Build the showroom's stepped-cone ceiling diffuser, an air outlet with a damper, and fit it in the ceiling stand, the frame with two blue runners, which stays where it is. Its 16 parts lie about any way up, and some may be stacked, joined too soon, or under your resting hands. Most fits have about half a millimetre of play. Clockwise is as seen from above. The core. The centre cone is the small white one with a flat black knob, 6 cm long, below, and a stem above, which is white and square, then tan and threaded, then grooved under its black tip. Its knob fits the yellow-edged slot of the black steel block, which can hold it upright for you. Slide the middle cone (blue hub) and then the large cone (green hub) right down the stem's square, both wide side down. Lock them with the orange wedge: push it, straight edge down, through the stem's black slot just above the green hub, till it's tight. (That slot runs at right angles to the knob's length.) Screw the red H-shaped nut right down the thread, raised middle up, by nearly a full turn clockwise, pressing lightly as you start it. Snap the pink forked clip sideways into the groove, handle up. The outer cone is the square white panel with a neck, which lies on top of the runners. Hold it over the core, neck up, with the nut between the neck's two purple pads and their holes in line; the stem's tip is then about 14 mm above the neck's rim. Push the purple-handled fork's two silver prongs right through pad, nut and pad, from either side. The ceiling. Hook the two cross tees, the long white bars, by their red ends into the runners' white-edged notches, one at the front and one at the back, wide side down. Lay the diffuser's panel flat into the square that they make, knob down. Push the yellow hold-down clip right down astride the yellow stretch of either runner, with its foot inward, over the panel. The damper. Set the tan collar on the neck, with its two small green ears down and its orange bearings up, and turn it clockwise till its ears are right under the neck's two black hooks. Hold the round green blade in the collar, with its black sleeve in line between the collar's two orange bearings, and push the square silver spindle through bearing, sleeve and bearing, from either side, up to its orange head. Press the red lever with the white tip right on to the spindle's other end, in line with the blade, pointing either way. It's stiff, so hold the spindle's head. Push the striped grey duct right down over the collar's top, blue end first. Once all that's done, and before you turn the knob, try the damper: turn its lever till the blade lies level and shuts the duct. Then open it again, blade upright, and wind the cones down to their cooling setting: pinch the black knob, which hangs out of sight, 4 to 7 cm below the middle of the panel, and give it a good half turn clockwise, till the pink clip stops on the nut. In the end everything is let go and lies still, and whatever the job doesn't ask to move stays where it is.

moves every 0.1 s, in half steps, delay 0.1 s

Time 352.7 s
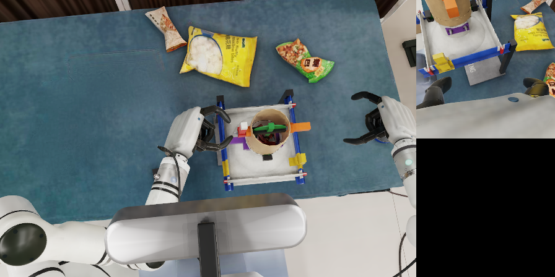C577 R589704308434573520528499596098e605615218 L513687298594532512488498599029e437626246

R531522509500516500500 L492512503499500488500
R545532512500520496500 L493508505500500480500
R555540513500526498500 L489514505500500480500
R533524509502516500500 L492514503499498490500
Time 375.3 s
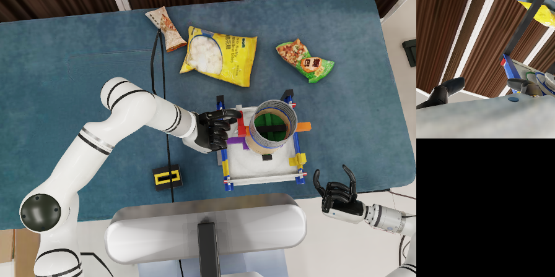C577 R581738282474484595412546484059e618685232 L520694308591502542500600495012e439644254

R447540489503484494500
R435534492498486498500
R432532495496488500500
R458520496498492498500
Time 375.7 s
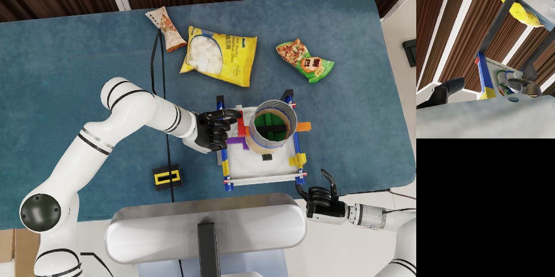C577 R570746280465484592416548476059e615689236 L520694308591502542500600495012e439644254

R454512497494494501500
R440510502491496505500
R431510503491496507500
R453506503495498506500
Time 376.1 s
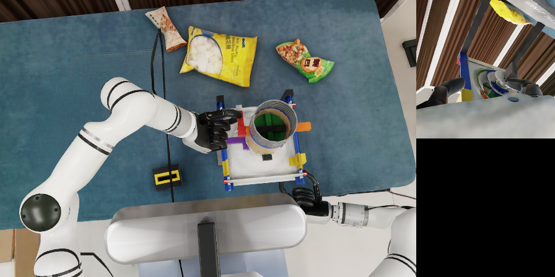C577 R558748280462488592415544471059e612688240 L520694308591502542500600495012e439644254

R461504504496498504500
R461504504496498504500
R463504504496498504500
R472504503496500504500
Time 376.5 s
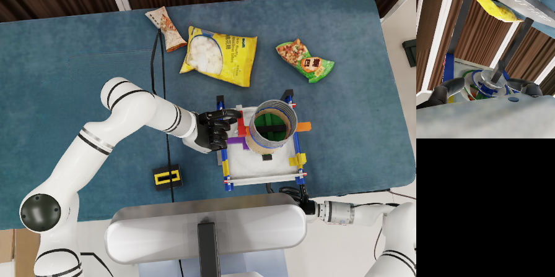C577 R551749280461490592414541469059e610689243 L520694308591502542500600495012e439644254

R476502502
R480502502498500502500
R484500502498498502500
R486500503
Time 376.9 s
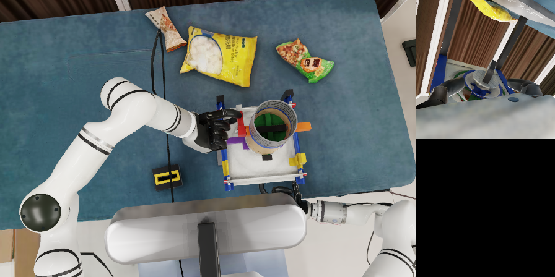C577 R547750280461491592414539468059e609689244 L520694308591502542500600495012e439644254

R484500502498500502500
R484502502
R488502501
R494500501
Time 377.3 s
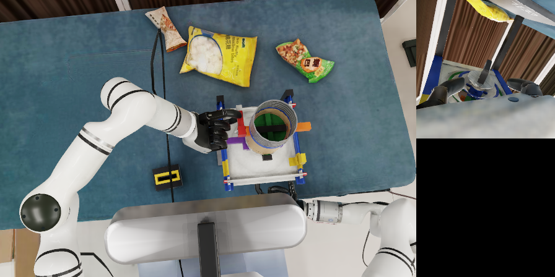C577 R545750280462491592413538467059e608689245 L520694308591502542500600495012e439644254

hold
hold
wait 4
L500496500514500501494
L500490500528500503494
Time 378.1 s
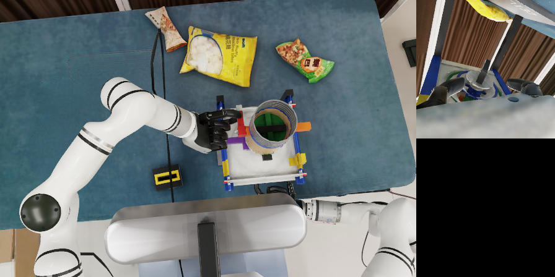C577 R544750281461491592413538467059e608689245 L521694307591501542500600498012e437643253

L496488500534500503494
L496488500534500503494
L498488500534500503494
L498488498534500503494
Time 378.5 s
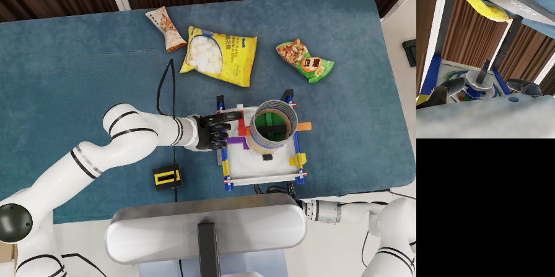C577 R544750281461491592413538467059e608689245 L521692307590493542497598521012e429638250

L498490498534500503494
L498490496534502503494
L498490496534502503494
L499490494534502503494
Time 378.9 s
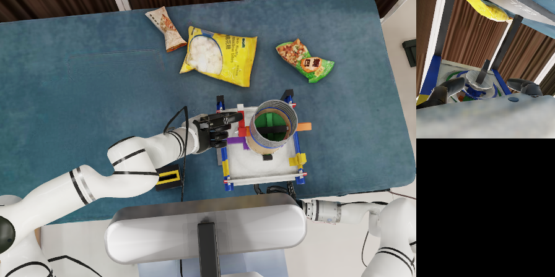C577 R544750281461491592413538467059e608689245 L520690307590484540495589545012e426633246

L501488492534504505494
L501490492534504505494
L501490492536502506494
L501492492535504508494
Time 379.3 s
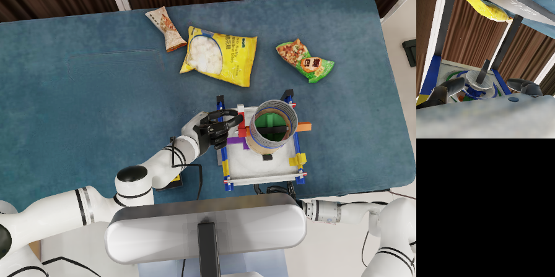C577 R544750281461491592413538467059e608689245 L521688305590478537494578562012e426631245

L499494492535504508494
L499494492534500505494
L499496492534500503494
L499496492534500503494
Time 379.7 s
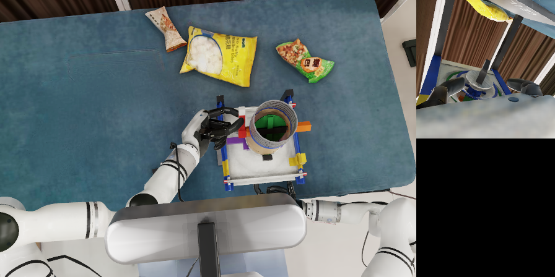C577 R544750281461491592413538467059e608689245 L521686304592473529492560580012e426638248

L499498492532500503494
L499498492532500503494
L499498490532500503494
L499498490532498503494
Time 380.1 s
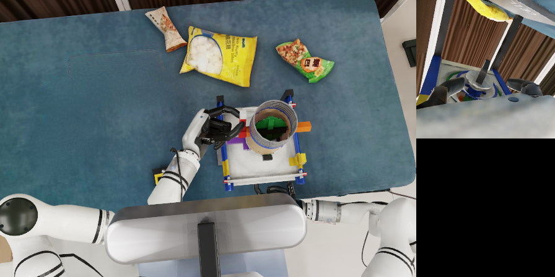C577 R544750281461491592413538467059e607689245 L521685302593469522492540591012e428648252

R492498519498496502500 L499498490532498503494
R484496539498492502500 L499498490532500503494
R480488544502490500500 L499500490532500503494
R480488538502492500500 L499500490532500501494e510558503
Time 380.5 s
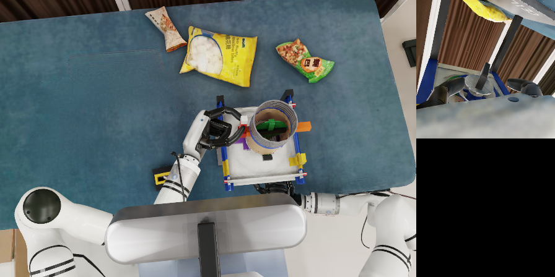C577 R542749287458493590415538463059e605690247 L521685300593467515491517598012e431657254

R488492523 L499500494520500500494e504540500
R488494519502496502500 L497502494516498500494
R488494521500494502500 L497500494520498502494
R488490521 L497500494520500502494
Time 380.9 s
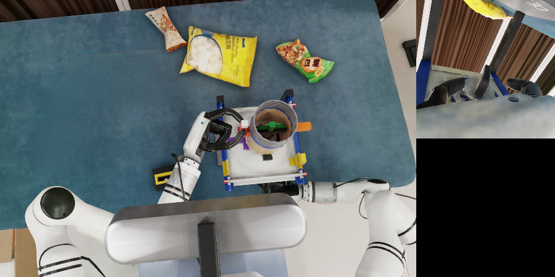C577 R540748292455492589416538461059e602691250 L522685298594466510491502600012e432664254

R493494511 L496500498512500501494
R493496509500498500500
R493496511
R493494511500496500500
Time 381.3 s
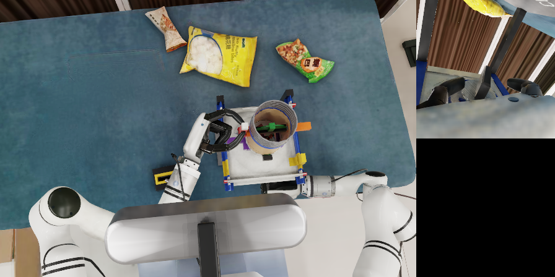C577 R539747295454492588417538460059e600692251 L522685298594466508491497600012e433667254

R493494511
R493494509
R495494510
R497496506
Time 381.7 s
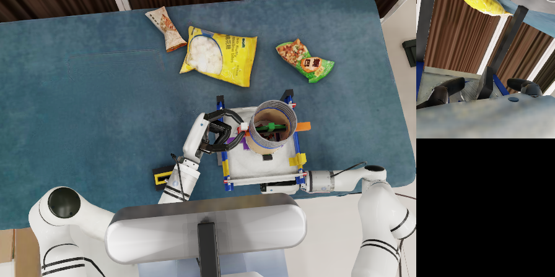C577 R538746297452492588417538459059e598692252 L521685298594466508491497600012e433667254

hold
hold
hold
R496500504 L500500500500500500514
R493500507 L500500500500500500505
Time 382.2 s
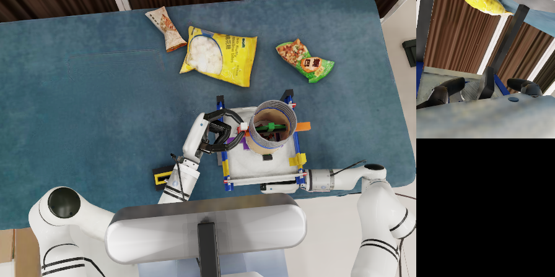C577 R537746298452492588417538458059e598692252 L521685298594466508491497600012e433667254

R493498507
R495498508500498500495 L498502500500500500516
R493498511500498500495 L496502500500500500517
R493498505502498502489 L496502500500500500509
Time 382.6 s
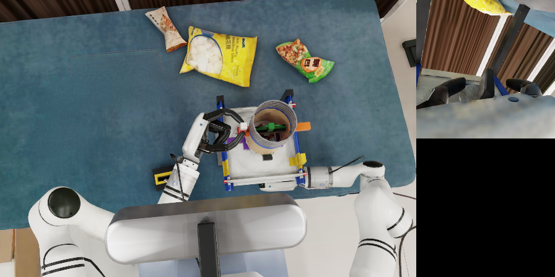C577 R536746300452492587418538458053e597693252 L521685298594466508490497599020e433667254

R498498502500500502489
R500500498500500500489
R502502500500500500489
R502502500500500500489
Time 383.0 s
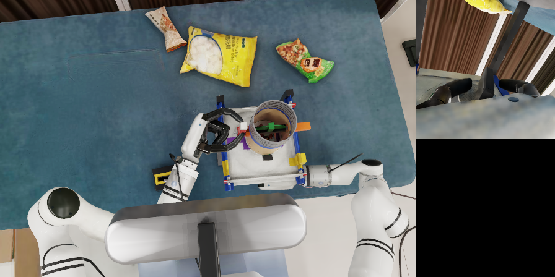C577 R536745300451491587418538458031e596694252 L520685298594466508490497599021e433667254

R500500498500500500489
R502500500500502500489
R502502502500502498492
R502502500500500500494
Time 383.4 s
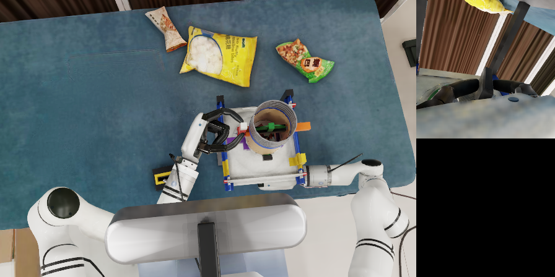C577 R536745300452491587417537458016e596694252 L520685298594466508490497599021e433667254

R502502500500500500495
R500502498500500500495
R502502498500500500505
hold
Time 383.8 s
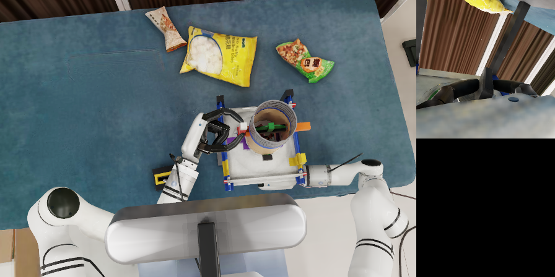C577 R536745300452491587417537458016e596695252 L520685298594466508490497599021e433667254

hold
hold
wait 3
R500502500502514500500 L476510498
R500502500504526500500 L450518497
